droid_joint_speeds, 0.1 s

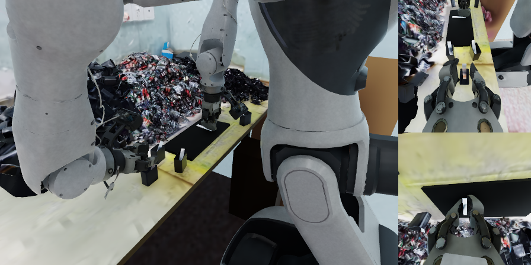R joints 17 -91 -58 -102 -75 -33 11, 275 -54 21, 0 0 -100, 8 100 0, 9. L joints 5 -36 57 -71 62 -22 65, 287 262 78, -3 -90 -42, -100 3 0, 23. Camera -111 654 472, 45 -73 -51, -85 -53 0

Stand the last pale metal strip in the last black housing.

[0.42, 0.13, 0.16, -0.36, 0.15, -0.15, -0.02, 1.00, -0.68, 0.47, 0.14, -0.65, 0.21, -0.32, -0.28, 0.80]
